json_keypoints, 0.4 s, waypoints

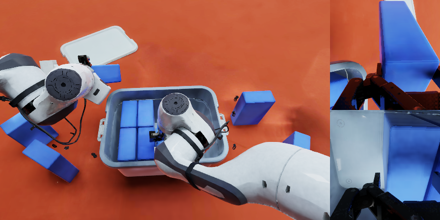R 412 -10 244, 16 6 -98, -13 99 4, 79. L 583 281 440, 72 21 -66, 66 9 75, 71. Camera 66 -9 980, 56 1 -83, 2 -100 0
{"right": {"points": [393.0, -17.8, 362.2, 419.0, -58.8, 241.9, 405.8, 38.8, 246.2]}, "left": {"points": [496.9, 255.8, 519.5, 613.3, 285.6, 474.5, 553.5, 277.1, 406.3]}}

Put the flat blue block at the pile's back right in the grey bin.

{"right": {"points": [411.1, -89.4, 406.1, 443.1, -129.4, 285.0, 401.3, -30.1, 289.1]}, "left": {"points": [479.9, 186.6, 558.3, 582.0, 222.0, 500.4, 558.3, 195.8, 464.4]}}
